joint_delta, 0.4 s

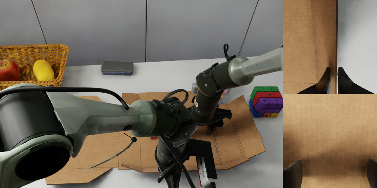R joints 27 120 -65 -7 35 32, 333 -143 16, 7 1 -100, 1 -100 -1, 69. L joints -64 118 -77 4 51 26, 191 -37 54, 6 0 -100, -100 1 -6, 7. Camera -85 41 652, 66 -3 -75, -5 -100 0

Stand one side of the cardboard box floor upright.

R499506500506505499501 L511505499483505522493
